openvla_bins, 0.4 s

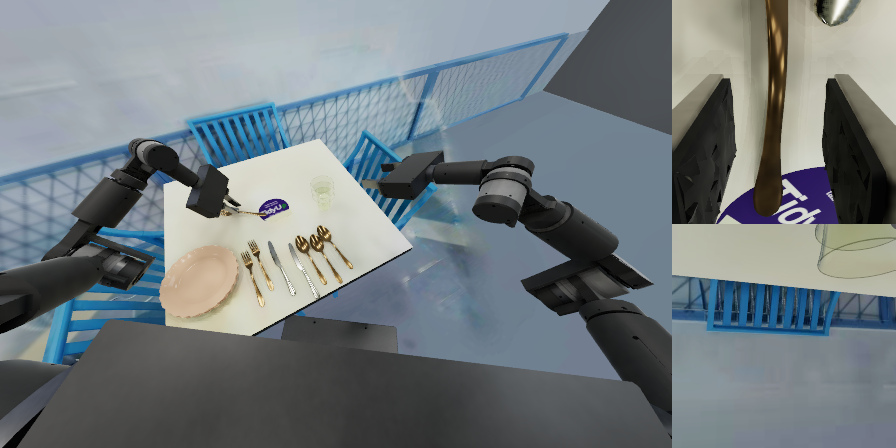R 119 -144 558, -62 -18 76, -68 60 -42, 86. L -390 -62 727, 26 39 88, -2 -91 41, 24. Base. Head 6 54. Camera 609, 0 -57 -82

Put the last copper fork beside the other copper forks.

128 128 128 128 128 128 255 129 138 145 128 134 136 74 128 128 128 128 128
